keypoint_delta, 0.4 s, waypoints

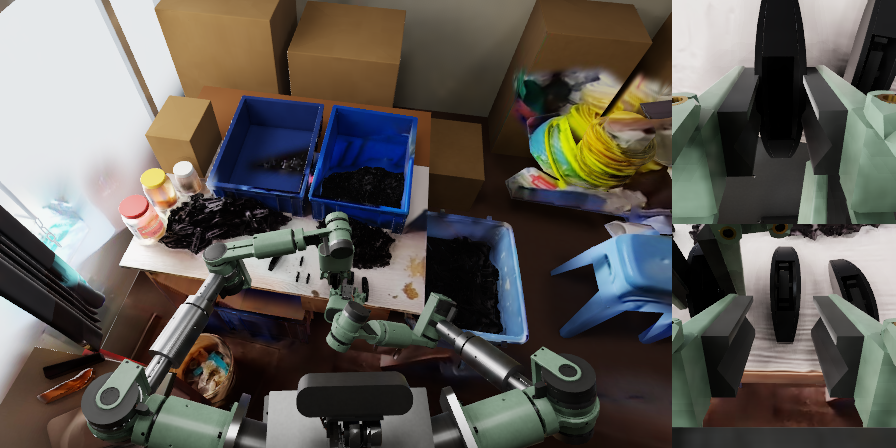R 55 1134 521, 11 71 70, 99 0 -15, 30. L 15 1148 565, 0 100 0, 100 0 1, 18. Camera 1188, 1 83 56, 100 -1 0

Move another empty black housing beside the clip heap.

R500500500496501501505501499 L498518501496500498504500498
